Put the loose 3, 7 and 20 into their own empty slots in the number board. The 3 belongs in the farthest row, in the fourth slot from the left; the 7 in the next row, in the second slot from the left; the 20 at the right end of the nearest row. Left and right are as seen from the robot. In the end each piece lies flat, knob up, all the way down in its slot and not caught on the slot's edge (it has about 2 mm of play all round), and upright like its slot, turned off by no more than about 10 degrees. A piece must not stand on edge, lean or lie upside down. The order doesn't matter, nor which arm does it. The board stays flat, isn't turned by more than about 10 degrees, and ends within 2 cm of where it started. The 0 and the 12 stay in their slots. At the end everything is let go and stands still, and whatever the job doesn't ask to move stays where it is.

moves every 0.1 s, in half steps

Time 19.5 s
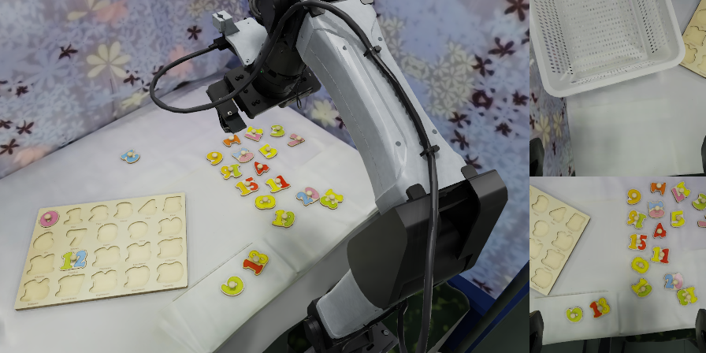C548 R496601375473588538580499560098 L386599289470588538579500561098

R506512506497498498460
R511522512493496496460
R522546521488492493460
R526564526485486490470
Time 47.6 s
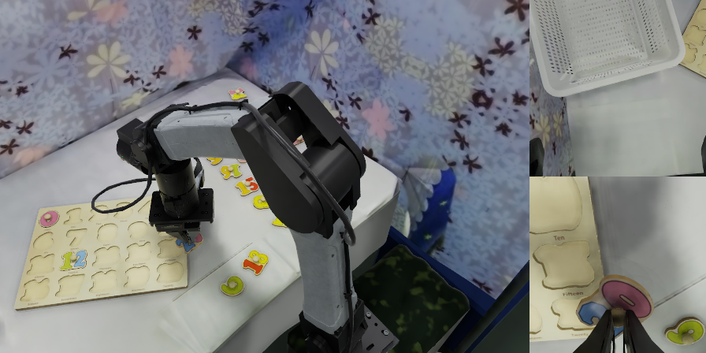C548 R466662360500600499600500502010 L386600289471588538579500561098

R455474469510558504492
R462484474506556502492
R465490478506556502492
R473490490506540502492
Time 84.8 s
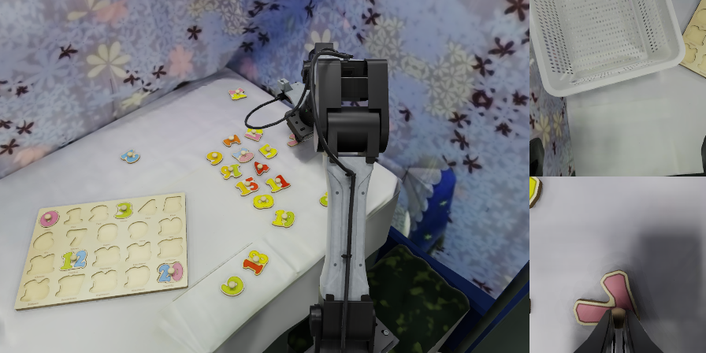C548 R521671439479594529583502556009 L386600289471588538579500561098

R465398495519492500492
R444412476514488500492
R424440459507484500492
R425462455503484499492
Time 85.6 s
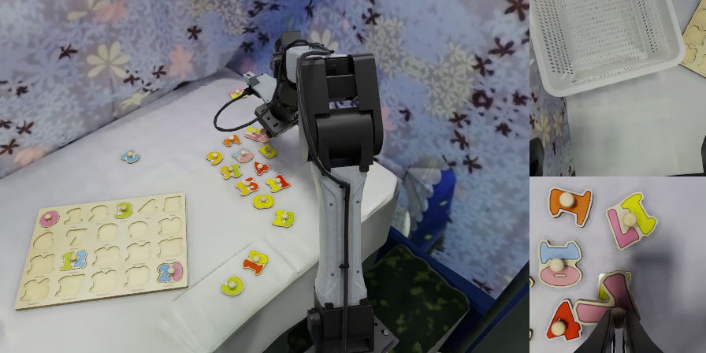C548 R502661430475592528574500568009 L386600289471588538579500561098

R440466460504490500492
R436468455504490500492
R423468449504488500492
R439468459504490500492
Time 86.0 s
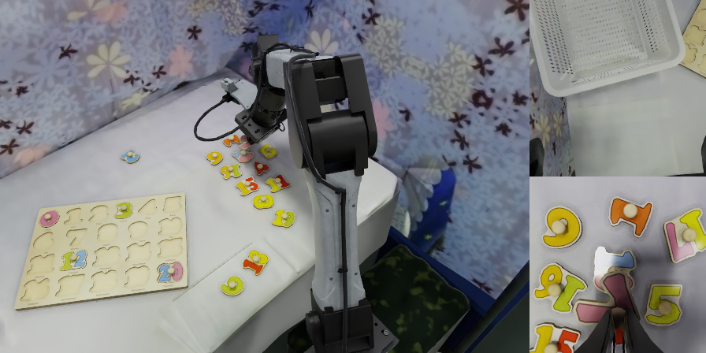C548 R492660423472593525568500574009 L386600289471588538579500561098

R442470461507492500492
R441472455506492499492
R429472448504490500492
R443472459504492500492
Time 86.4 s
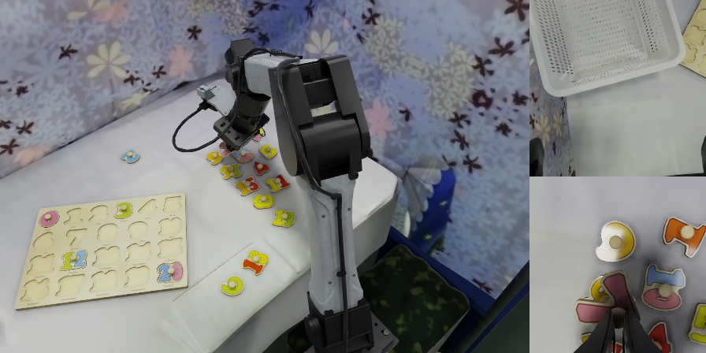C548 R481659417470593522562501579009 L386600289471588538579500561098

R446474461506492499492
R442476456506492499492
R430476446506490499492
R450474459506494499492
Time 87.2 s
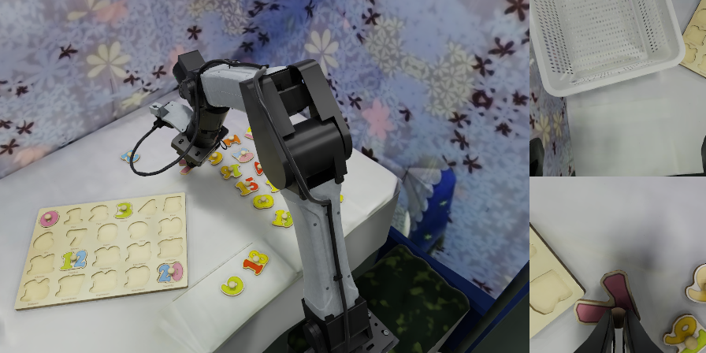C548 R461659404467593516549502587009 L386600289471588538579500561098

R431476452506490499492
R440476460506492499492
R436476462504492500492
R430478465506492502492
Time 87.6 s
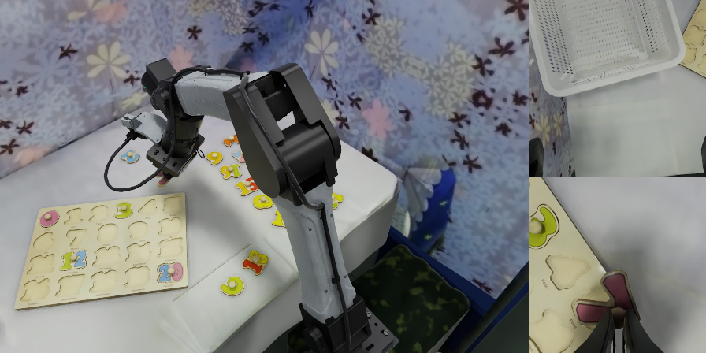C548 R451658396466593514542502591009 L386600289471588538579500561098

R438484470504494500492
R439496466504492498492
R435502464502492497492
R449500472502494497492
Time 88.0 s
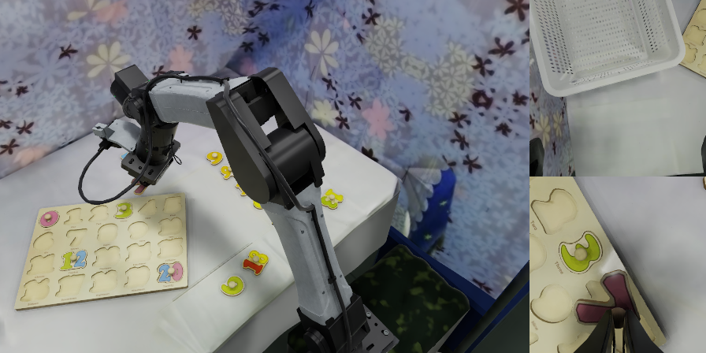C548 R440658390465593511535502594009 L386600289471588538579500561098

R445498470501494498492
R442498468503494499492
R432500462503492499492
R430502458503490499492
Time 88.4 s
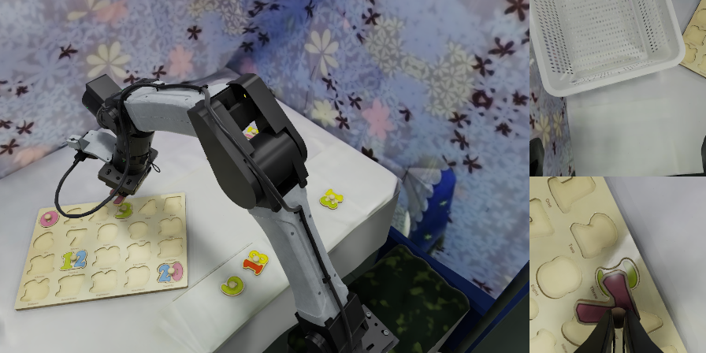C548 R431659385465593508528502596009 L386600289471588538579500561098

R436504462501492498492
R440504467502492497492
R445506470504494498492
R447506471503494499492
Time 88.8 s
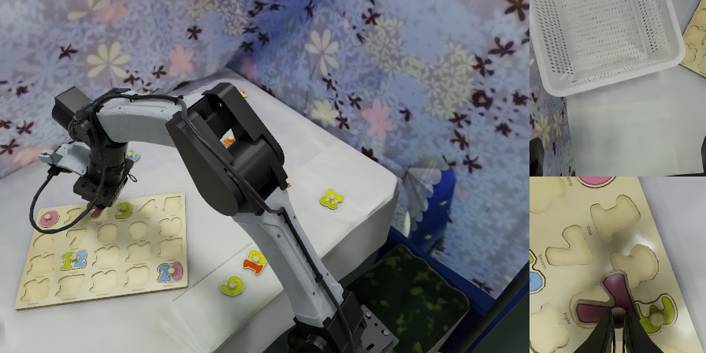C548 R421661379465594505522503598009 L386600289471588538579500561098

R455506474503496499492
R460506477503496499492
R472504485
R475504487
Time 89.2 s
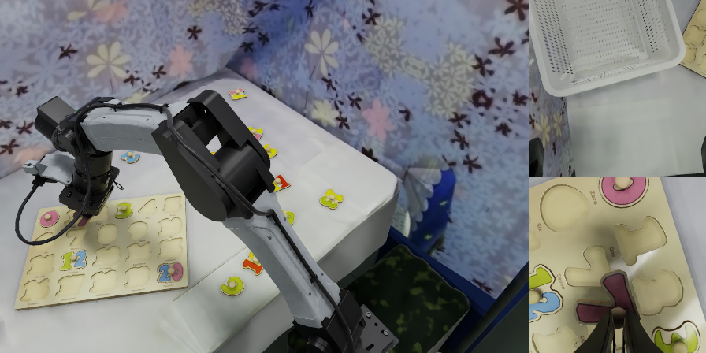C548 R416662376465594503518503598009 L386600289471588538579500561098

R477504488503500499492
R479504489
R480506487
R481506488506500499492
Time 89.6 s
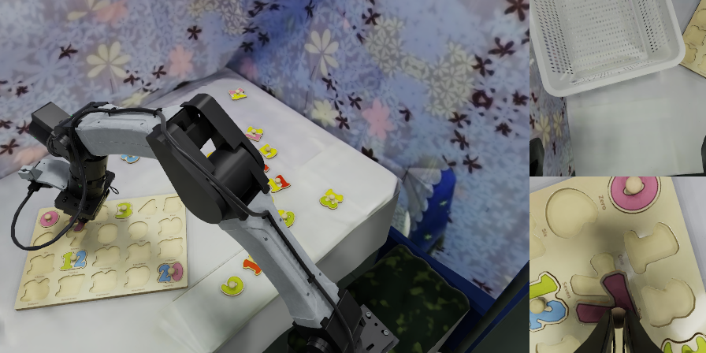C548 R414664374466594502517504599009 L386600289471588538579500561098

R482504491
R482504495
R482504498
R486502500
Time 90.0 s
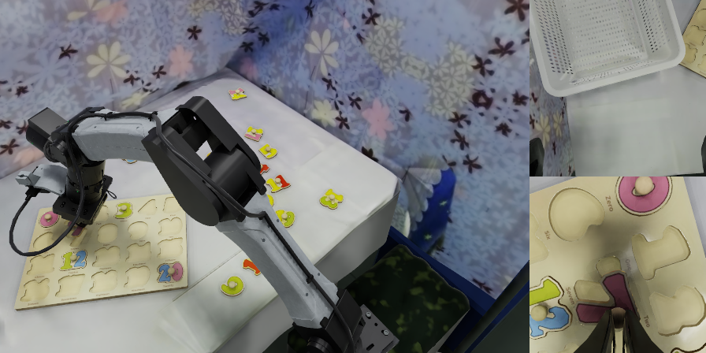C548 R413666373466594502516504599009 L386600289471588538579500561098

R487502499
R489500498
R490500496
R490500496
R490500496
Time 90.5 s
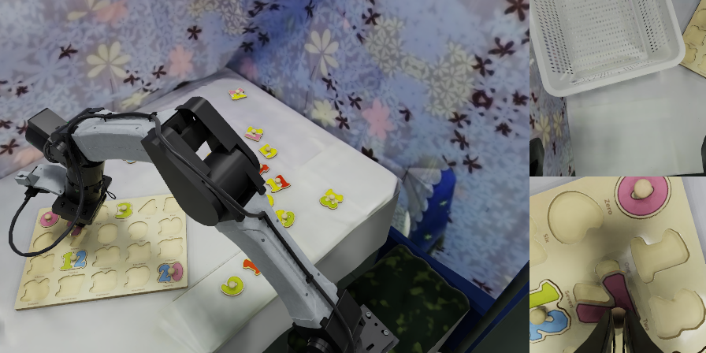C548 R413666373466594503516503599009 L386600289471588538579500561098

R490500496
R495500497
hold
hold
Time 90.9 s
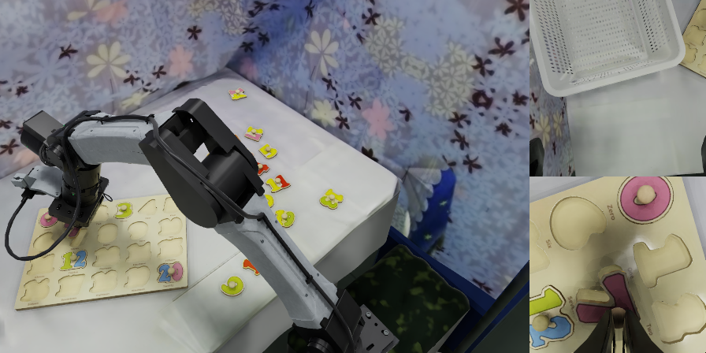C548 R412666373466594504517502599009 L386600289471588538579500561098

hold
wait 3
R499502497
R498506496
R498510496
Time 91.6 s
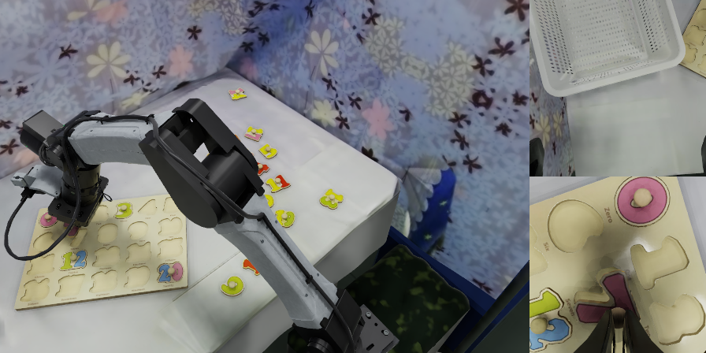C548 R411666373465594505517501599009 L386600289471588538579500561098

R499514494498502499492
R502518494
R504522493
R507524493496502495492
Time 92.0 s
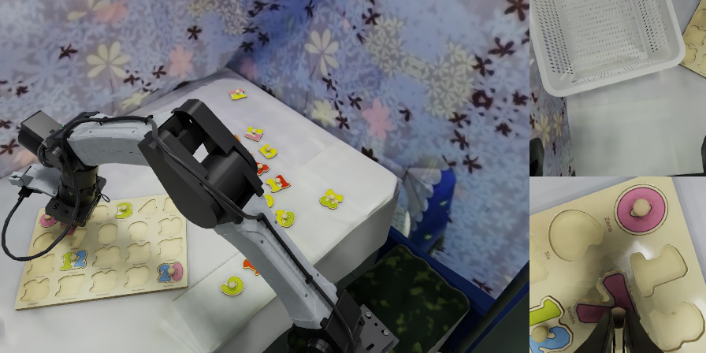C548 R410666373463593506518501598009 L386600289471588538579500561098

R508528491496502495492
R508526491496502495492
R509524489496500495492
R510522492497500493492
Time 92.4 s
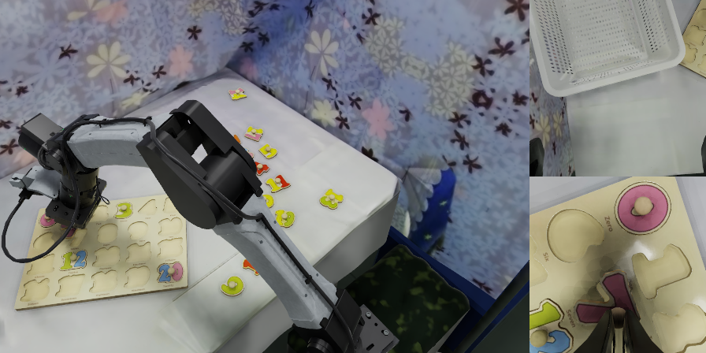C548 R410667373464593506519501598009 L386600289471588538579500561098

R510520492497500493492
R510520492
R509516494
R509514494
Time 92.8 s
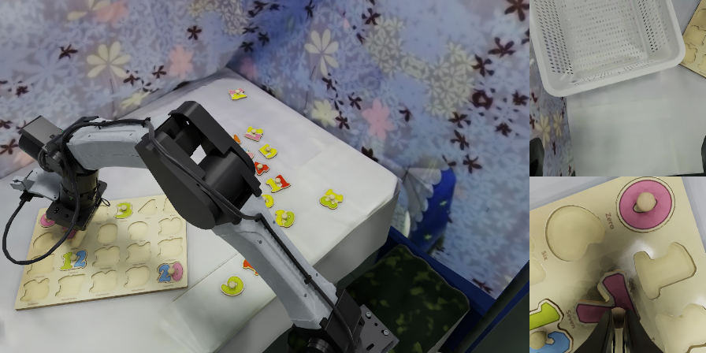C548 R410668373464593506519501598009 L386600289471588538579500561098

R508512495
R508508495
R504504498
hold
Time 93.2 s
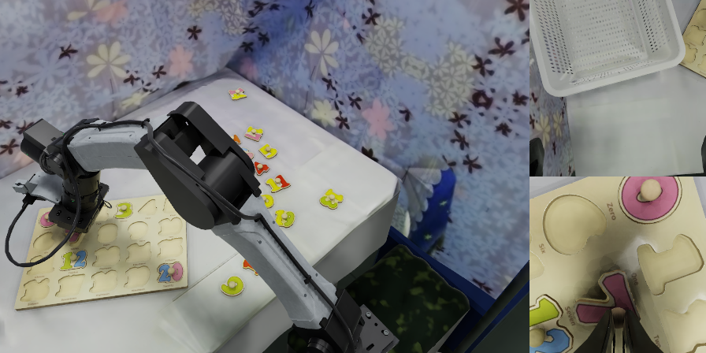C548 R411670372466594505519502598009 L386600289471588538579500561098

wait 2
R500504500
R500510500
R503512499498500499492
R500512500
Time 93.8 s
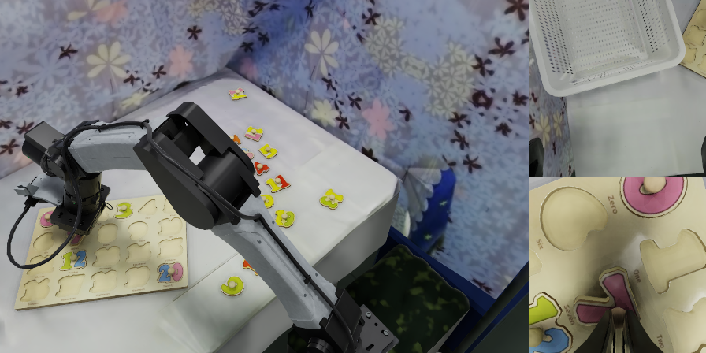C548 R411671372467594504519502598009 L386600289471588538579500561098

R499508502
R497506501
R496504502
R496502502
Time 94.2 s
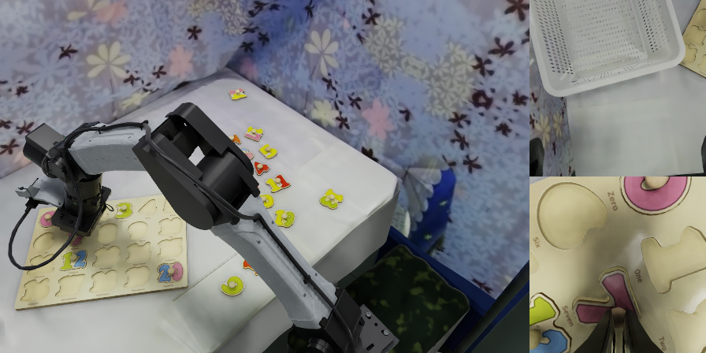C548 R412672372467594504519502598009 L386600289471588538579500561098

hold
hold
hold
hold
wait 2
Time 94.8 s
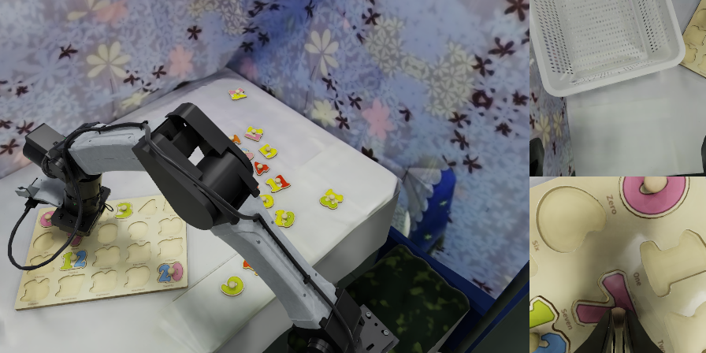C548 R411672372467594504519502598009 L386600289471588538579500561098

hold
R502500501499500497521
R502500501499500497521
R502500501500500500515
R498494503
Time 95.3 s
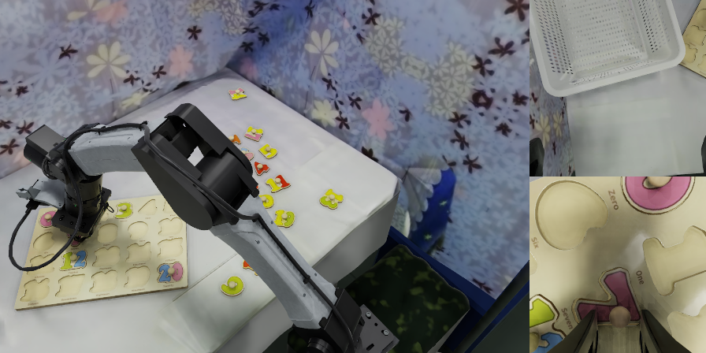C548 R412673371468595504519503598029 L386600289471588538579500561098

R498496503
R499494502
R492450505506500509500
R487406509510500518500
R490384505509500515500
R494366501509500513500
R499360490507500511500
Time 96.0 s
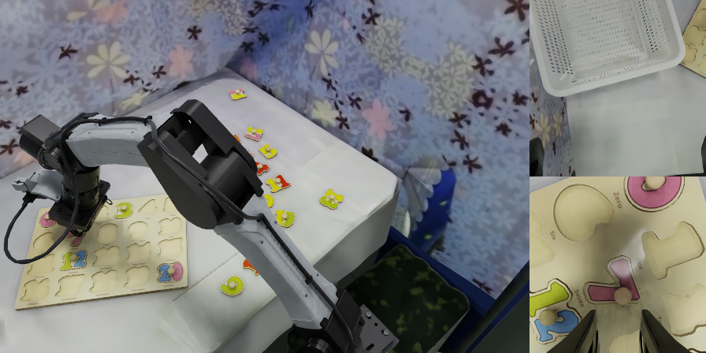C548 R413666371469595503519503598029 L386600289471588538579500561098

R508364477507500511500
R509386475507500511500
R501406479509500513500
R502428485506502509500
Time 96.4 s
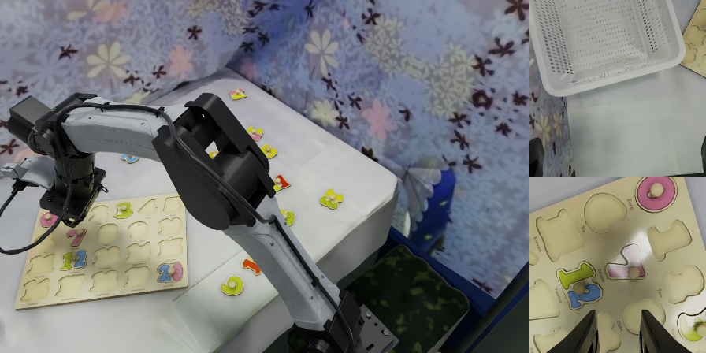C548 R415655367468595504519503598029 L386600289471588538579500561098

R507444485504502505500
R509448486504502505500
R504446490506500509500
R505442489505500508500
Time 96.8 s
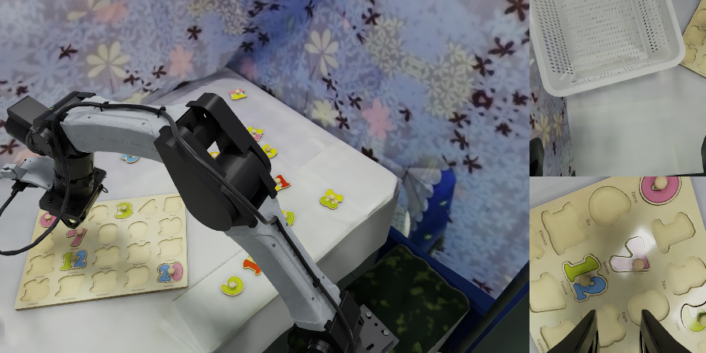C548 R416654366469595503519503598029 L386600289471588538579500561098

R510446485504500505500
R507452485
R501450491505500508500
R502450494505500508500
